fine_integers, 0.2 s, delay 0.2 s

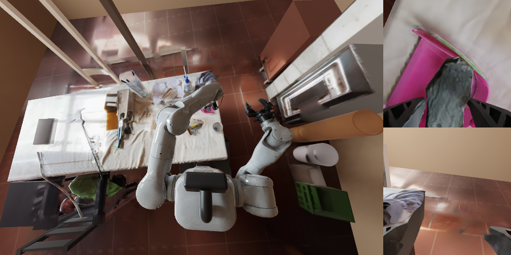R 459 -310 219, 93 24 -29, 26 -97 1, 79. L 505 -33 69, 9 9 -99, -62 79 1, 39. Camera 147 9 870, 22 10 -97, 3 -100 -9
45906,-30997,21884,-23919,-3215,-17755,7880,50474,-3262,6860,-9841,28628,805,3943

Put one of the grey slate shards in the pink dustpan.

45906,-30997,21885,-23919,-3215,-17755,7880,52042,-4609,7307,-11346,28230,42,2772
